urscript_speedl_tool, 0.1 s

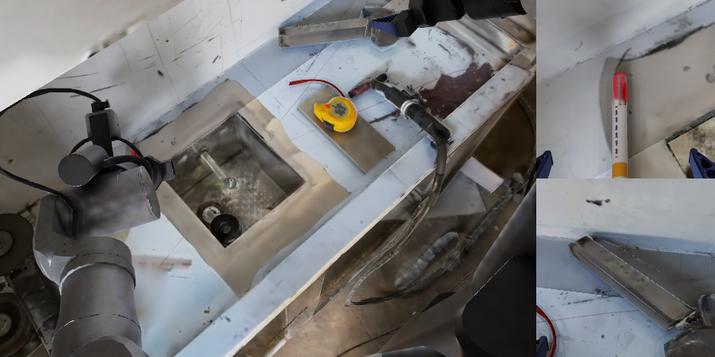R 212 582 617, -61 60 52, 65 0 76, 103. L -235 711 361, -15 77 62, 97 0 25, 84. Camera 756, 0 90 44, 100 0 0

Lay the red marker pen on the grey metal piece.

speedl(in_tool([0.000, 0.000, 0.000, 0.00, 0.00, 0.00]), a=5) # right
rq_move(0) # right
speedl(in_tool([-0.056, -0.010, 0.057, 0.00, 0.00, 0.00]), a=5) # left
rq_move(45) # left
